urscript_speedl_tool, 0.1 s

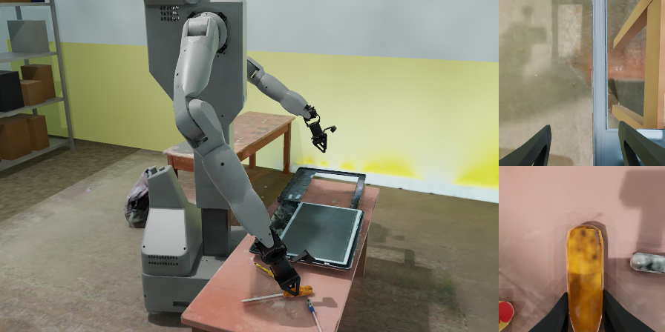R 142 873 1230, 41 90 12, 26 1 -97, 27. L 408 765 2364, 41 90 -13, -31 1 -95, 57. Base. Camera 893, 0 34 94, 100 0 0

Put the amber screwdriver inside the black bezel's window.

speedl(in_tool([0.008, -0.001, 0.008, -0.02, 0.00, 0.00]), a=5) # right
rq_move(255) # right
speedl(in_tool([0.000, 0.000, 0.000, 0.00, 0.00, 0.00]), a=5) # left
rq_move(89) # left
set_base([0.000, 0.000, 0.00])
